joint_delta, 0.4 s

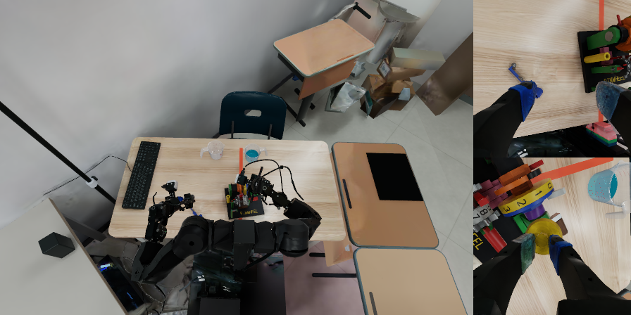R joints 33 30 -54 109 20 18 -76, 311 -48 196, 49 19 -85, 86 -27 43, 12. L joints 44 -47 -33 118 -79 -2 53, 219 242 210, 57 -34 -75, -1 -91 41, 54. Camera -172 31 1268, 50 0 -87, 3 -100 2

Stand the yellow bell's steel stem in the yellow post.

R486387504473537347451488 L500500500500500500500501
